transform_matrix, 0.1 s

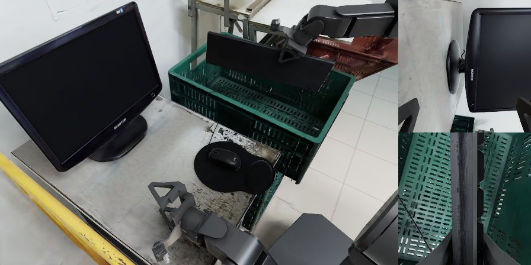R 524 -229 183, 42 6 -90, 49 -85 17, 26. L 386 390 112, 96 24 -17, 16 4 99, 99. Camera 101 502 677, 51 -43 -75, -64 -77 0
right matrix: 0.758 0.495 0.424 0.524 0.521 -0.851 0.061 -0.229 0.392 0.175 -0.903 0.183; gripper: 0.026
left matrix: -0.242 0.165 0.956 0.386 0.970 0.042 0.239 0.390 -0.001 0.985 -0.170 0.112; gripper: 0.099

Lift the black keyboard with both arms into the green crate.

right matrix: 0.799 0.450 0.400 0.515 0.477 -0.878 0.034 -0.218 0.366 0.164 -0.916 0.150; gripper: 0.000
left gripper: 0.100
